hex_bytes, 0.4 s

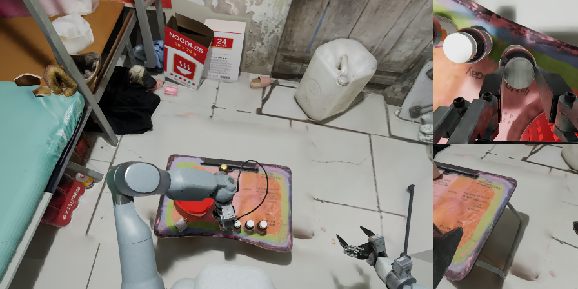R 517 1015 207, -25 57 78, 95 1 30, 101. L 57 1196 281, 6 98 -17, -96 1 -27, 28. Camera 1304, 2 87 49, 100 -2 0

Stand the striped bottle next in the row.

8008008008008008000007F77FA8257FB7FA80F93A
